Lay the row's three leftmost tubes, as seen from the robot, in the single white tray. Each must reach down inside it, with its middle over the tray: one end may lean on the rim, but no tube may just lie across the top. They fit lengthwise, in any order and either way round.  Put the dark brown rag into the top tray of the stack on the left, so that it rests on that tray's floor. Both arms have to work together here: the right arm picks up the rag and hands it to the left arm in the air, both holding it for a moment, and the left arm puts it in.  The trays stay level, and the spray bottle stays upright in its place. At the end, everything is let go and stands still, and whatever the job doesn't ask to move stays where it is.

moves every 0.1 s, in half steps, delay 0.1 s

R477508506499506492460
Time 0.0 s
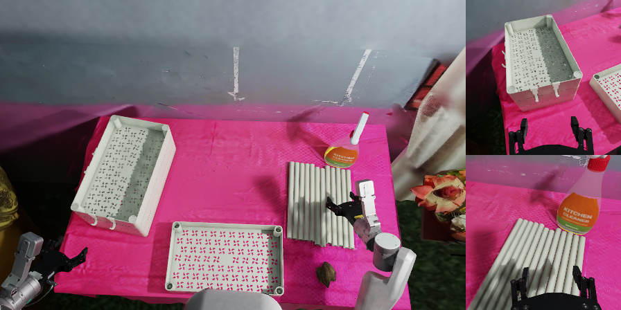C562 R584770353484559579598500521065e571763232 L389742307530559575592503461070e396706184

R455518510500512482460
R429520513500512482464
R431522511498514482483
R431520513500514482493
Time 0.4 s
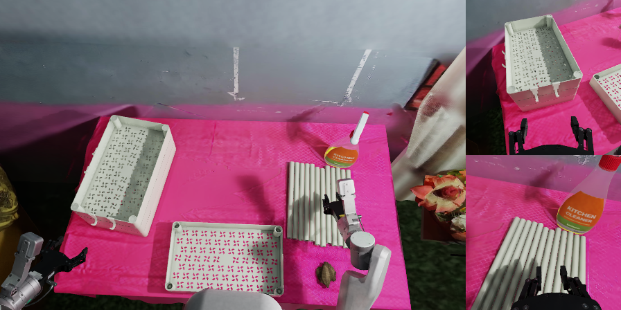C562 R575774356502560580598484509025e561764232 L389742307530559575592503461070e396706184

R429522513500512482500
R429526511498512484500
R431528511498512484500
R431530513499510486500e456496502
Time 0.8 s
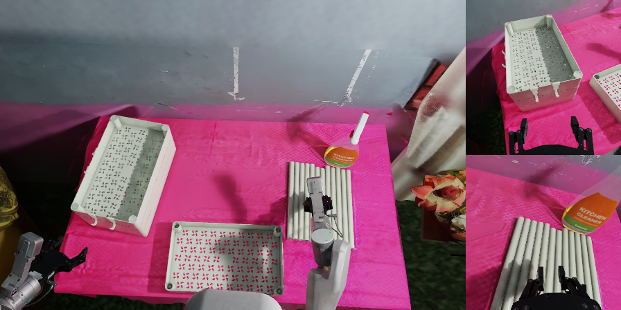C562 R563778358519559579596471499024e549764232 L389742307530559575592503461070e396706184

R431530513499508488500e468496505
R458520506499504492500
R461516508500502496500
R467518507499506492500e491498511
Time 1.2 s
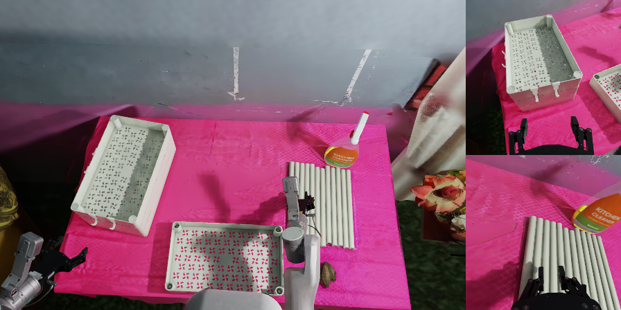C562 R556782360525558578594465496024e544764233 L389742307530559575592503461070e396706184

R459520508499504492500e499500514
R475510507
R482508506500500496500
R484506506500502496500
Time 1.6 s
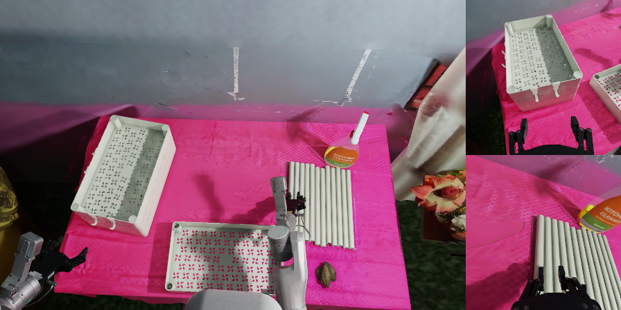C562 R551785361529557577592461494024e543764235 L389742307530559575592503461070e396706184

R480508506500502496500e507502513
R482506506e513502513
R488506505500502496500
R488506503
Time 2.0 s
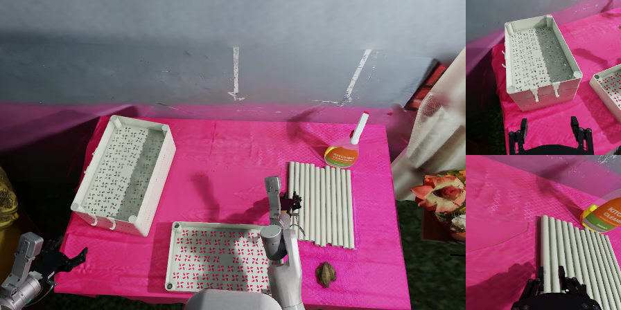C562 R548786362532557576591459492024e544764236 L389742307530559575592503461070e396706184

R484506504500502498500e511502511
R486504503e517502512
R494502505
hold
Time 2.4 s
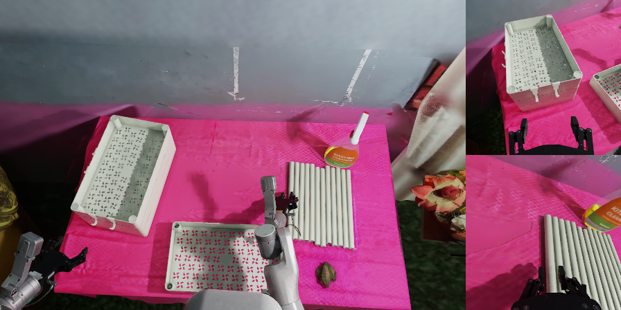C562 R545788362533556575590458491024e545764238 L389742307530559575592503461070e396706184

hold
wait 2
R506514501502498498500
R512528501
R514536497
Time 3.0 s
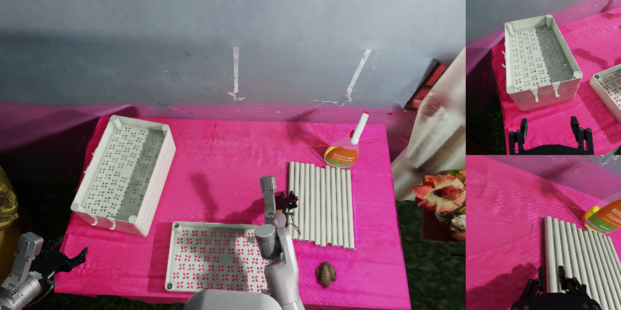C562 R546790363533555577590458491024e547764238 L389742307530559575592503461070e396706184

R514530497e536504502
R508518497498500500476e533502505
R506506499500498496476
R498506496498498500486
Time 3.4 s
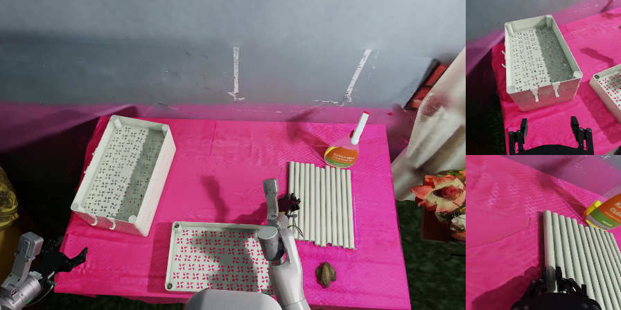C562 R548792363534555577590457491014e550764238 L389742307530559575592503461070e396706184

R498506496498500500486
R500508496498500500486
R496468496
R494430497
R490400505
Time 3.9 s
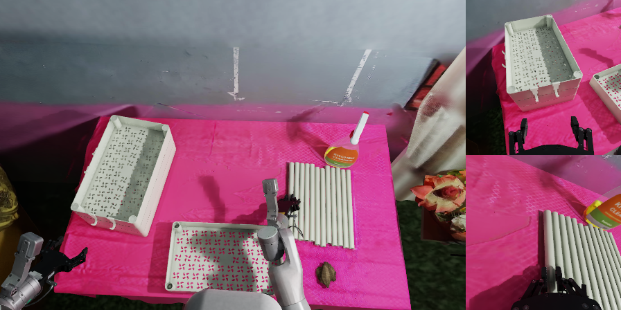C562 R548787361534556575590457492014e550764239 L389742307530559575592503461070e396706184

R491396507
R494434505e507498525
R496472504e509500513
R502496502
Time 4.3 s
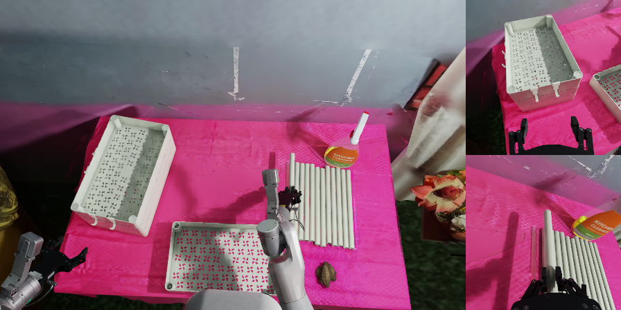C562 R546774362533555576590457492014e550764243 L389742307530559575592503461070e396706184

hold
hold
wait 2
R482500480496484504490
R462502460493468507490
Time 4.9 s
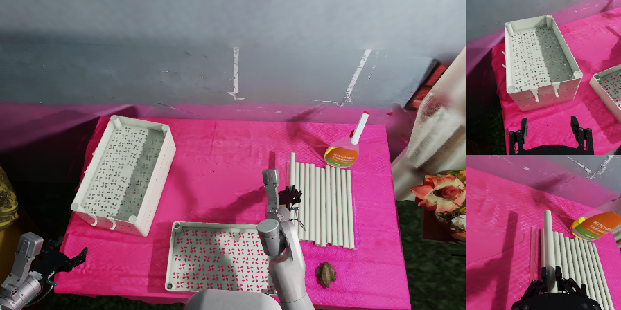C562 R544774362529556578591459496014e551764241 L389742307530559575592503461070e396706184

R461500446493464507490
R458504442489466507490e496500440
R458504442489466509490e522498454
R456504444491464511490
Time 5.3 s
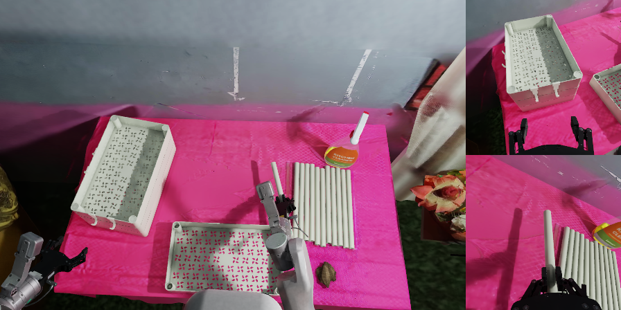C562 R535774351504562578591465523014e557764233 L389742307530559575592503461070e396706184

R463502447493464507490
R461500448492464505490
R461498448493462507490
R461498450495462507490
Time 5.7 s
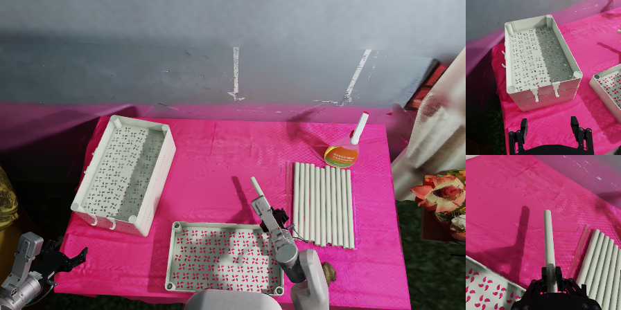C562 R525775341479566572583473548014e569763228 L389742307530559575592503461070e396706184

R465498449495464507490e542488482
R461500448493464507490e533488485
R461500450493466507490
R461500450493464507490
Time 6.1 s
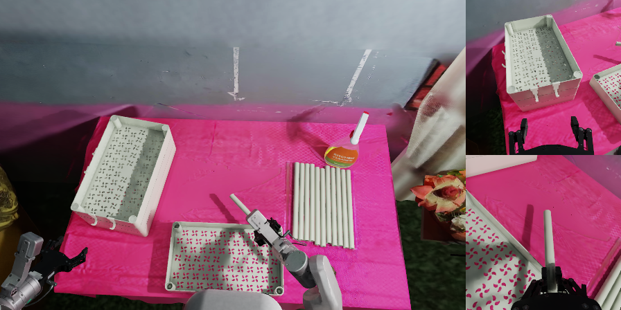C562 R516775330458567561569480570014e578760227 L389742307530559575592503461070e396706184

R461500450493464507490
R463498453495464507490
R461498452495464507490
R461502452493464507490e517494510
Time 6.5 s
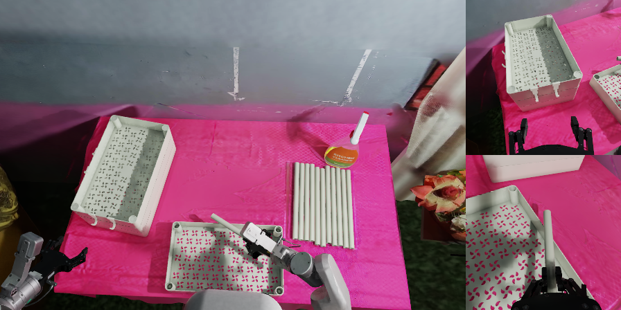C562 R507774319440567543549488586014e585758228 L389742307530559575592503461070e396706184

R459502450493464507490e512496515
R459500454495464509490
R459502454493462509490
R463506455493464507490
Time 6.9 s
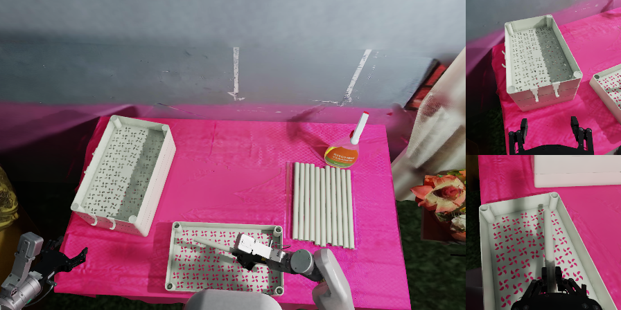C562 R497775307426564518521496598014e589756233 L389742307530559575592503461070e396706184

R468514463495466507490
R471522467495466507490e524486542
R480538478496482504490e525486526
R493548493
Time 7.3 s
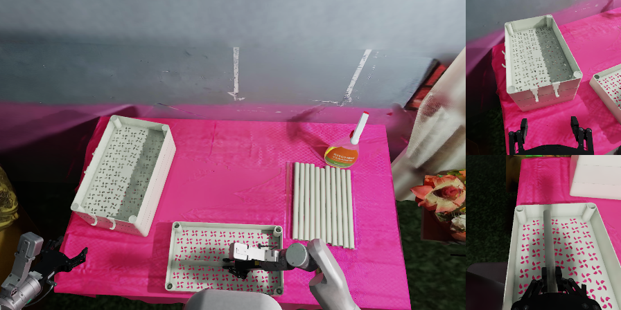C562 R492780302421561504504499600014e591755237 L389742307530559575592503461070e396706184

R493544489
R495526490
R497520494
R500522498e508494503
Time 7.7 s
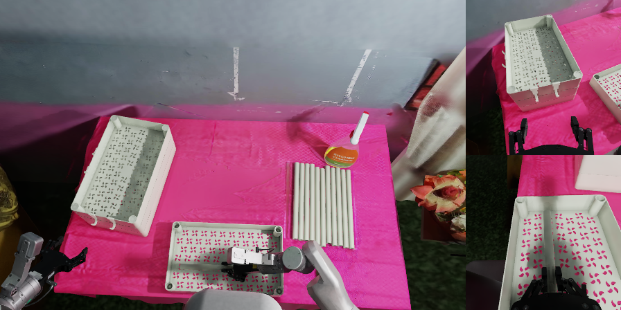C562 R491785301421561503504499600014e592754237 L389742307530559575592503461070e396706184

R500524498e509494505
R502520498
R500514500
R500512500
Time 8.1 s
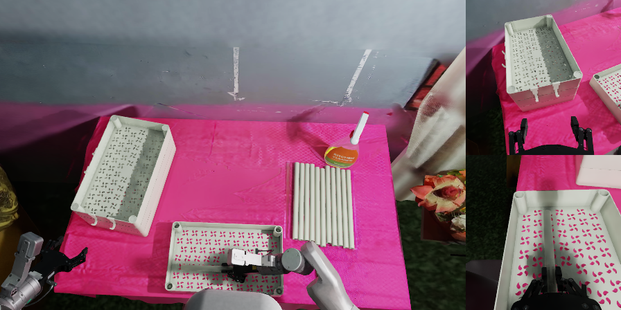C562 R491789301421561503504500600014e593754237 L389742307530559575592503461070e396706184

R500514498
R498514498
R498512498
R498506500
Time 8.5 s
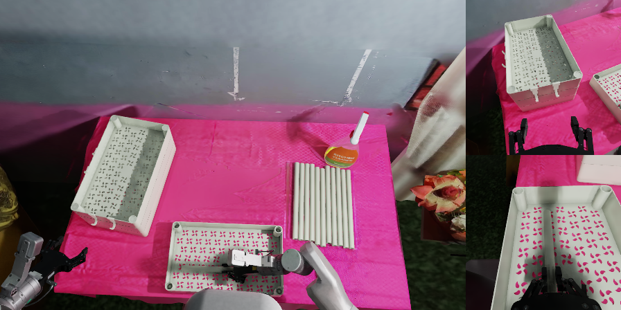C562 R491791301421561503504500600014e592754236 L389742307530559575592503461070e396706184

hold
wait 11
R502502498500500498514
R502502498500500498510
R502502498498500500508
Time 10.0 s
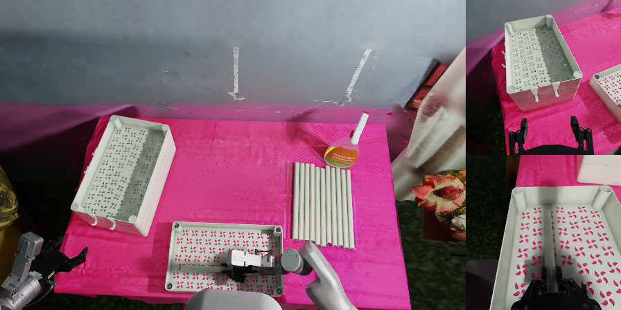C562 R491792300422562503504500600023e592754236 L389742307530559575592503461070e396706184

hold
R498496500
R498494500
R503448506
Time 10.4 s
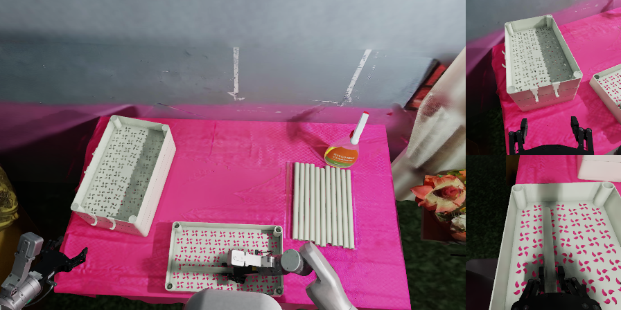C562 R491791300422562502504501600023e593754237 L389742307530559575592503461070e396706184

R507402509
R519406528508510499500
R528438537510520495500
R534470539507530493500
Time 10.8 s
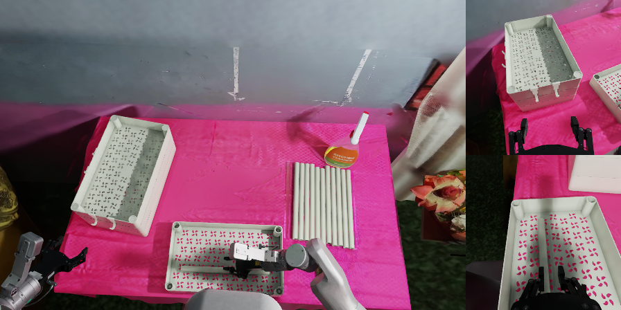C562 R496778306424564513515498599023e594753237 L389742307530559575592503461070e396706184

R538484542509534493500
R540494540507536493500
R540496542507536493500
R540496542507534493500
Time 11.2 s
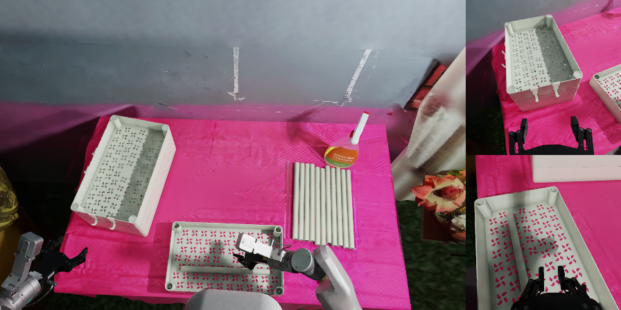C562 R504778314433567533537492593023e593754232 L389742307530559575592503461070e396706184

R540494542507534493500
R538494542508536495500
R538494542508536495500
R538496542508536495500
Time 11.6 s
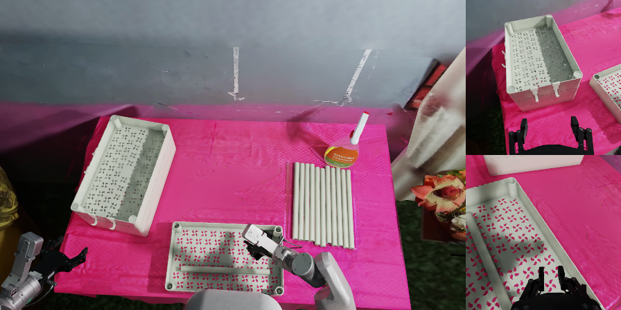C562 R515778325451568554561483577023e587756227 L389742307530559575592503461070e396706184

R539494544508536495500
R537494545508536495500
R537494545507536493500
R536496543508536495500
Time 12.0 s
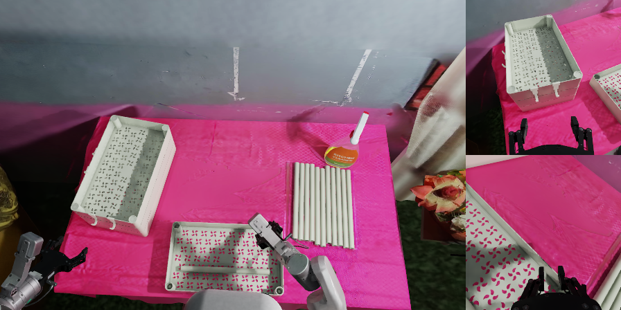C562 R524778334472567568578474557023e577760225 L389742307530559575592503461070e396706184

R535496545508534495500e423522495
R537500545508536495500e415520496
R535502545506536497500
R536506543506536495500
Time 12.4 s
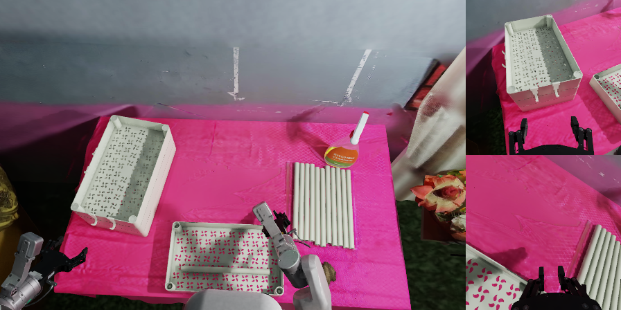C562 R533779343495565576588467534023e562763225 L389742307530559575592503461070e396706184

R539506544508538495500
R537510547508534497500
R537514549506530497500
R537516545506526497500
